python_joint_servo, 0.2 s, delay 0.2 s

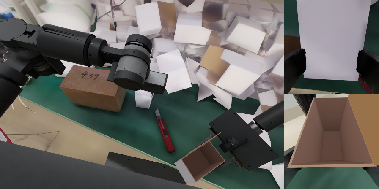R joints -2 48 136 98 -33 49 -117, 267 -186 74, -48 57 -67, 77 63 -1, 69. L joints -8 98 5 -84 -83 84 -89, 473 67 86, 28 -2 -96, -6 -100 0, 59. Torso joints 503. Base. Head 12 58. Camera 150 17 562, 54 10 -84, 20 -98 1
right.servo_j([-0.042, 0.836, 2.380, 1.711, -0.581, 0.852, -2.038])
right.gripper.move(0.069)
left.servo_j([-0.145, 1.708, 0.095, -1.460, -1.443, 1.466, -1.547])
left.gripper.move(0.059)
torso.move(0.503)
base.move(0.000, 0.000, 0.000)
head.move(0.208, 1.013)

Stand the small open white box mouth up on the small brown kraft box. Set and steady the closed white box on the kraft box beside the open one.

right.servo_j([0.018, 0.831, 2.389, 1.733, -0.578, 0.890, -2.001])
right.gripper.move(0.066)
left.servo_j([-0.190, 1.711, 0.054, -1.442, -1.485, 1.503, -1.528])
left.gripper.move(0.058)
head.move(0.206, 1.012)
